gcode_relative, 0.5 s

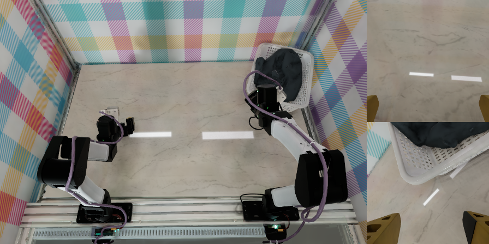R 393 -293 149, 74 -12 -66, -55 -67 -50, 56. L 378 296 57, 86 6 -51, 8 -100 1, 93. Camera -172 -2 965, 51 1 -86, -1 -100 -2

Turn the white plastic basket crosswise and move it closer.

T1 G91 G1 X13.4 Y-20.3 Z11.3 A9.9 B7.1 C-14.8 S45.6
